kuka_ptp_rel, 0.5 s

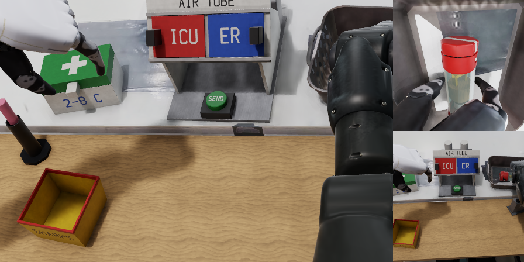R joints -61 -7 -6 59 -97 14 32, 653 -225 25, 12 -13 -98, 98 -13 14, 41, tips 8 88 167, 8 148 177, -5 102 119, -25 104 120, -43 106 119. L joints -65 46 -30 -10 18 -15 -70, 435 151 234, 8 5 -100, 54 -84 0, 54, tips -17 81 166, -18 154 177, -2 100 118, 18 103 120, 36 106 119. Camera 18 -210 693, 58 31 -76, 22 -95 -22

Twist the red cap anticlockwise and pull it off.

R: PTP_REL {A1 0.12, A2 -0.32, A3 0.52, A4 -5.09, A5 -0.55, A6 -0.67, A7 5.19}
R: GRIP(0.0)
L: GRIP(59.3)
